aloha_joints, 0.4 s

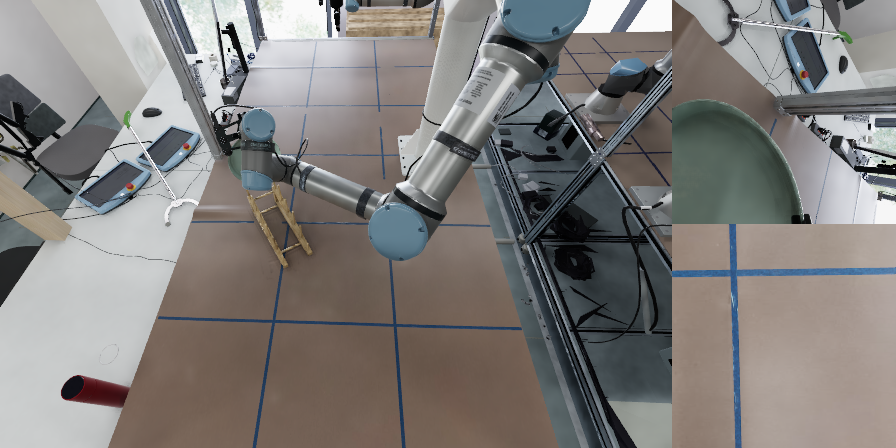R joints 93 -95 92 -92 132 -5, 427 -888 192, -5 -4 -100, -1 -100 4, 88. L joints -70 -120 -80 -163 -135 -112, 693 303 367, 39 -66 -63, 30 -56 77, 3. Camera 360 1110 1013, 4 -57 -82, -100 -3 -3
[-1.218, -2.094, -1.392, -2.853, -2.357, -1.953, 0.04, 1.629, -1.666, 1.604, -1.606, 2.301, -0.092, 1.00]

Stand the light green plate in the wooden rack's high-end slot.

[-1.200, -2.071, -1.300, -3.058, -2.296, -2.069, 0.00, 1.629, -1.666, 1.604, -1.606, 2.301, -0.092, 1.00]
